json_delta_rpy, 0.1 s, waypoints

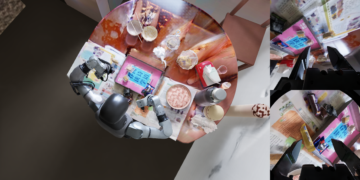R 206 -80 90, -3 37 -93, 56 77 29, 82. L 243 215 157, 32 -7 -94, 35 94 5, 46. Camera 87 -80 1320, 10 7 -99, 56 -83 0

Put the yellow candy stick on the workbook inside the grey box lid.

{"right": {"position": {"x": -9.8, "y": -10.3, "z": -13.0}, "rotation": {"roll": -5.0, "pitch": 0.5, "yaw": 8.5}}, "left": {"position": {"x": -0.1, "y": -0.2, "z": -0.1}, "rotation": {"roll": 0.0, "pitch": 0.2, "yaw": -0.6}, "grip": 0.55}}
